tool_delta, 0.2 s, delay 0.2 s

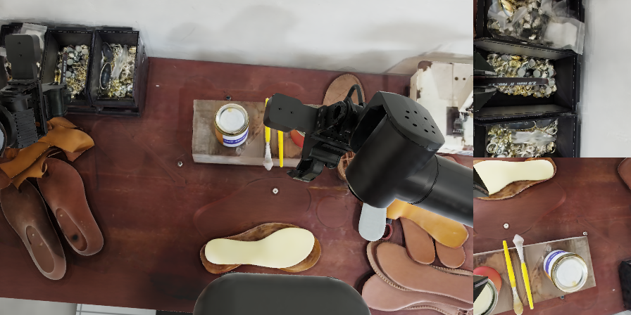R 113 883 231, -34 94 4, 21 3 98, 82. L -365 953 381, 0 83 56, 100 1 -1, 10. Camera 1114, 0 97 24, 100 0 0

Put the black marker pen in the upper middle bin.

R500500500500500500501 L532496517498500501490
